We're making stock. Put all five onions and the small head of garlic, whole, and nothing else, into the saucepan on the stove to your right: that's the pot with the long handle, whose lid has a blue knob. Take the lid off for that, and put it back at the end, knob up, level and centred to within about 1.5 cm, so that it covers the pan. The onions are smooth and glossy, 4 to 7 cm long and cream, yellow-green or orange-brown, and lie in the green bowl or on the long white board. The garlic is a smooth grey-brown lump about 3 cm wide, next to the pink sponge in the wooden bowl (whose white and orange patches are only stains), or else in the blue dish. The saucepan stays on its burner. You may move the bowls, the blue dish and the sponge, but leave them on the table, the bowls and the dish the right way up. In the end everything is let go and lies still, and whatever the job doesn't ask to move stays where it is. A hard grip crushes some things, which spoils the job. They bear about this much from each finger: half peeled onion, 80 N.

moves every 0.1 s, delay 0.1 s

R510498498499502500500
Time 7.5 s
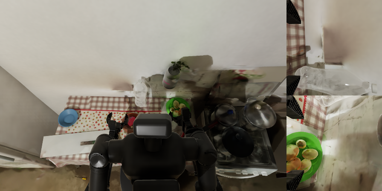C561 R562807386488557581599499515106e579759252 L450808384512527596599499487105e438757244

R520496496498505500500
R530494494497507500493
R533493493496508500493e515495499
R535491493496508500490e520495501
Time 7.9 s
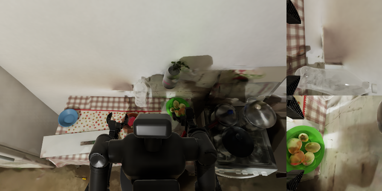C561 R571805384495561579600501506102e579759251 L450808384512527596599499487105e438757244

R536491494496507499493
R536491494497508500493
R536489495497508500495
R536489494497508500494e511499505
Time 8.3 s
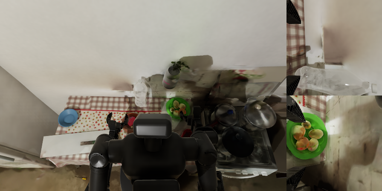C561 R585803381502565576600501496093e583759252 L450808384512527596599499487105e438757244

R535488495497507500495e514499506
R537490493496507499494
R537488495497507500495
R536487496497507501494
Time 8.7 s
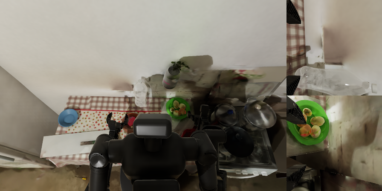C561 R598799378509570571599501487087e586759256 L450808384512527596599499487105e438757244

R536488495497508500500e513502513
R536487495497508500494e516500513
R538490493496507500500
R537488495497507500494
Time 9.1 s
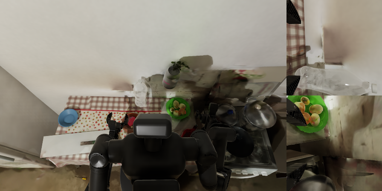C561 R611795376514574566597501477081e590761262 L450808384512527596599499487105e438757244

R536487495497507501500
R536487495497507501495e519498519
R537486496497507501500e531489509
R539489493496507500495
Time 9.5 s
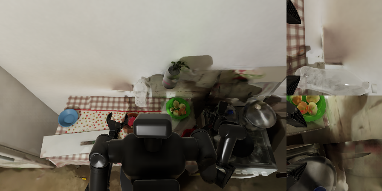C561 R624790373519577561595502469076e595761269 L450808384512527596599499487105e438757244

R538490493496507500500
R535490493496507501494
R535490493496507501500e529480500
R522494495498504501500e522481493
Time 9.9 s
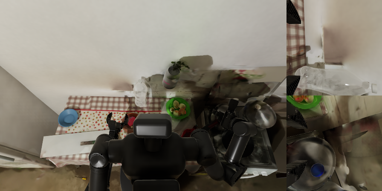C561 R636786371523580556592501461071e605755271 L450808384512527596599499487105e438757244

R519497494497503500500
R518497494497503501500
R520495495498504501500e520477491
R514496496498503500500e519476486
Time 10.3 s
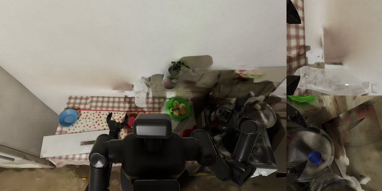C561 R644784370524582552590501456069e613749270 L450808384512527596599499487105e438757244

R511499494497501499495
R509500496498501500495
R509499497e512481491
R508498497499502501500e514477489
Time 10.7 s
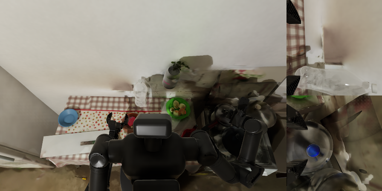C561 R648782369525583550589501454065e618742268 L450808384512527596599499487105e438757244

R508500494497502500500
R508500496
R508499498
R504499498e506488495
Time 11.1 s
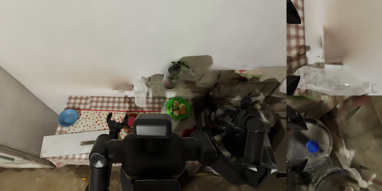C561 R652782368526584548588500453065e622736265 L450808384512527596599499487105e438757244

R502500499e505489495
R500501498
hold
hold
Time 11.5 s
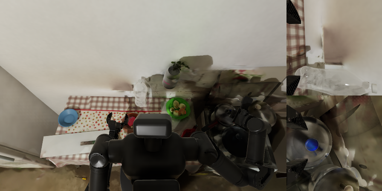C561 R652782368526584548588500453065e623734264 L450808384512527596599499487105e438757244

hold
R502509503
R505518507
R505522509
R504520509e503499505
R503516508e504497505
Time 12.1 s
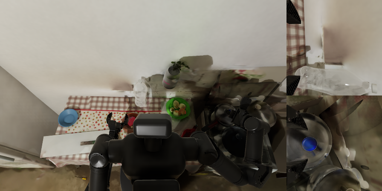C561 R654788371526583549588500452065e623735266 L450808384512527596599499487105e438757244

R502513504
R502511504
R502508505
R502507504
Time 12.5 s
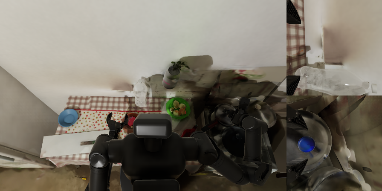C561 R655793373526584548588500453065e624735267 L450808384512527596599499487105e438757244

R502507504
R502507504
R502506504
R502505503
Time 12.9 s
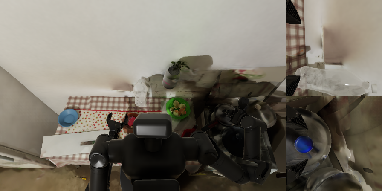C561 R656795375526584548588500453065e624735268 L450808384512527596599499487105e438757244

R501502502500501500460
R500501501500501500460
R500500501500500500460
R500501500500500500461
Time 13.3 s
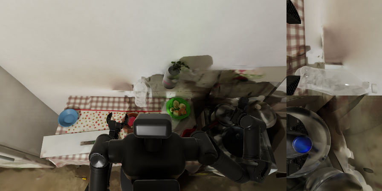C561 R656796375527584548588500452040e624735269 L450808384512527596599499487105e438757244

R500501500500500500461
R500501500500500500461
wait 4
R500490500
R500479501
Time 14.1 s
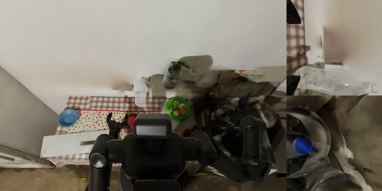C561 R656796375526584547588500452040e625734269 L450808384512527596599499487105e438757244

R503466504
R505460504
R511462498
R516465491501501499490
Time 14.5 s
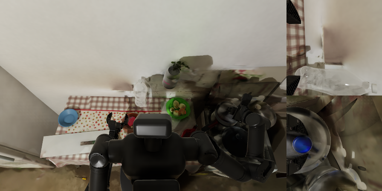C561 R657783375526584548588500453040e627731270 L450808384512527596599499487105e438757244

R523474484500504499490
R527479481500506499490e505484489
R529485480500507500490e504484487
R531488479500507499490
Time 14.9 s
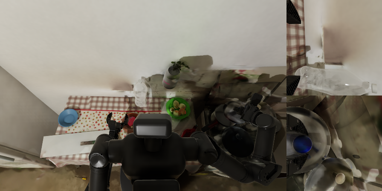C561 R666774368529584546584500446040e628727268 L450808384512527596599499487105e438757244

R531491479500508500490
R531492479500509500490
R530493479500509500490e501489490
R530494479501508500490e501487489
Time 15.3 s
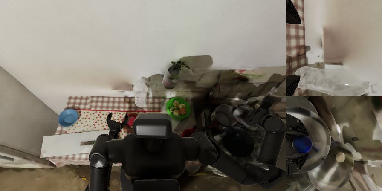C561 R678772360534584542578500437040e629724265 L450808384512527596599499487105e438757244

R530495477500508499490
R529496476500508499490
R527497475500508499490
R527498474500508500490
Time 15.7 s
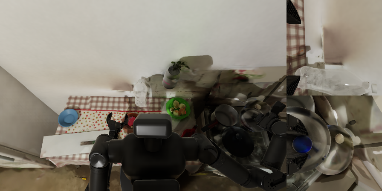C561 R690771350539584538570500429040e628721261 L450808384512527596599499487105e438757244

R526499473500507500490e499489489
R525499473500507500490e499488487
R524500470500507499490
R523501471500507499490
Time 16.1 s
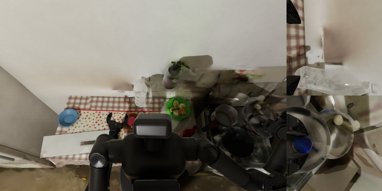C561 R699772339542584534563500423040e628719258 L450808384512527596599499487105e438757244

R522502470500507500490
R522502471500506500490
R521505470500505500490
R520507471500505500490e497491490
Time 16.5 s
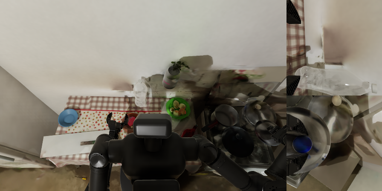C561 R708774328545584531557500418040e627718255 L450808384512527596599499487105e438757244

R519512473500504500490e497492490
R518516472
R514523476500499500490
R511527480500498500490
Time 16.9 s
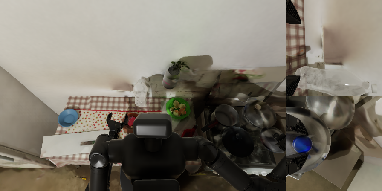C561 R715780318546584530555500416040e626716252 L450808384512527596599499487105e438757244

R507532485499495500490
R504534489499494500490
R501535492499493500490
R500536494500492500490
